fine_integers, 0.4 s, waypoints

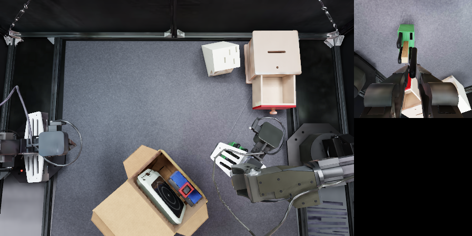R -19 -160 207, 18 -10 -98, 53 85 1, 10. L 17 267 228, 4 -45 -89, 99 10 -1, 0. Camera -3 -1 857, 14 0 -99, 0 -100 0
-1945,-16019,20713,8102,28296,-645,984,1696,26690,22816,18523,20578,-4471,0

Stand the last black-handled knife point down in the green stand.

-2528,-16549,20078,7984,28390,-780,0,1703,26683,22820,18528,20567,-4472,0
